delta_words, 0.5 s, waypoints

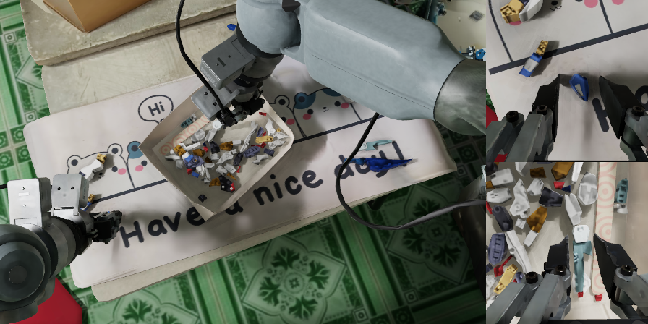R -36 957 372, -26 96 -12, -65 -8 75, 21. L -213 963 214, 17 90 39, 98 -19 -1, 34. Camera 980, 0 95 30, 100 0 0

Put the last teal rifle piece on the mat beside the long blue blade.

R left 2 down 4 near 1 tipaway 0 open 1 L right 0 tipaway 0 open 1
